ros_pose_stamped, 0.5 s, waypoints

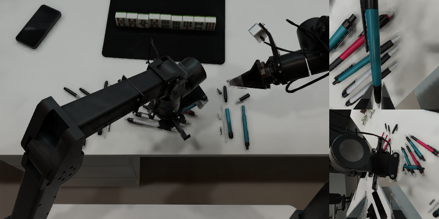R 327 -159 199, -7 88 -48, 41 -41 -81, 30. L 292 -4 49, 0 1 -100, -86 -51 -1, 10. Camera 0 1 850, 37 0 -93, 0 -100 0
right_pose: {position: {x: 0.3266, y: -0.1591, z: 0.1990}, orientation: {x: -0.837, y: -0.196, z: -0.079, w: 0.505}}
right_gripper: {position: 0.0300}
left_pose: {position: {x: 0.2916, y: -0.0039, z: 0.0490}, orientation: {x: -0.870, y: 0.493, z: -0.001, w: 0.004}}
left_gripper: {position: 0.0097}

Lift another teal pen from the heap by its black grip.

right_pose: {position: {x: 0.3265, y: -0.1603, z: 0.1989}, orientation: {x: -0.836, y: -0.195, z: -0.077, w: 0.506}}
right_gripper: {position: 0.0307}
left_pose: {position: {x: 0.2956, y: -0.0039, z: 0.0650}, orientation: {x: -0.599, y: 0.798, z: -0.063, w: 0.014}}
left_gripper: {position: 0.0000}
